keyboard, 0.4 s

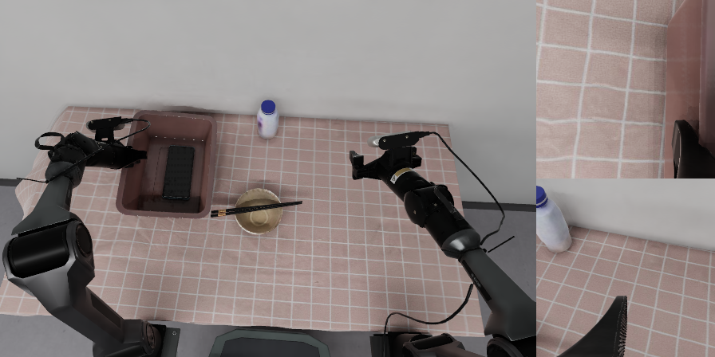R 252 673 361, -16 61 78, 98 1 20, 89. L -342 790 398, 18 91 38, 98 -19 -1, 9. Camera 877, 2 92 40, 100 -2 0

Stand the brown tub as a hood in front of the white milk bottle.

L> d3 r3 w1 e2 j1 x9
